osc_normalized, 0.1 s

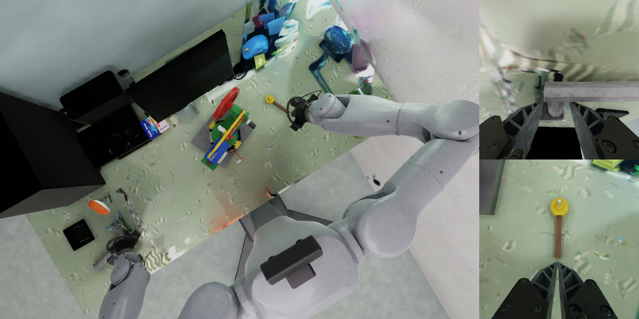R 341 -284 40, 31 15 -94, 43 -90 0, 0. L 271 501 25, 53 20 -82, -29 96 4, 37. Camera 247 5 1154, 4 -2 -100, -50 -87 0

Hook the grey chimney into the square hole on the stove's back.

[0.000, 0.000, 0.000, 0.000, 0.000, 0.000, 1.00, 0.007, 0.004, -0.011, 0.000, 0.000, 0.000, 0.08]
